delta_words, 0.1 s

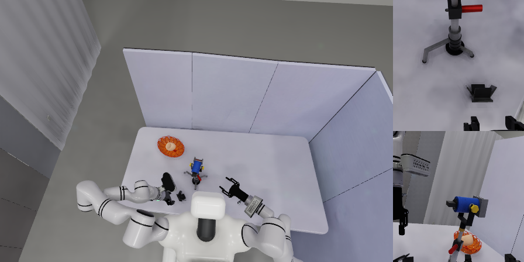R 171 1202 385, -76 14 64, 59 -28 76, 51. L -115 1298 335, 30 94 15, 44 0 -90, 46. Camera 1399, 2 86 50, 100 -2 0

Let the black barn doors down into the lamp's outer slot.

R right 0 close 1 L right 21 down 10 away 11 tipaway 0 open 1
